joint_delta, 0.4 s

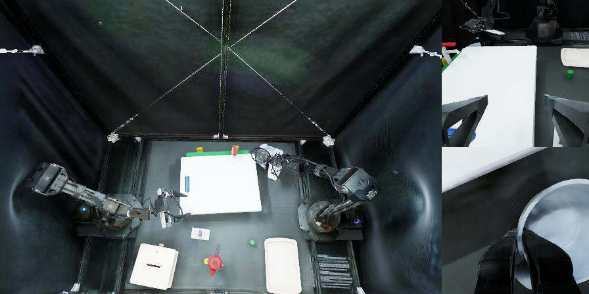R joints -51 -1 46 18 22 -48, 249 -231 46, 22 33 -92, 94 -31 11, 3. L joints -17 -35 64 100 30 -108, 15 139 209, 23 -91 -35, -97 -22 -9, 66. Camera -219 17 1239, 44 -1 -90, 1 -100 2

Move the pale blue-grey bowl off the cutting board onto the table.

R498507504487497512515
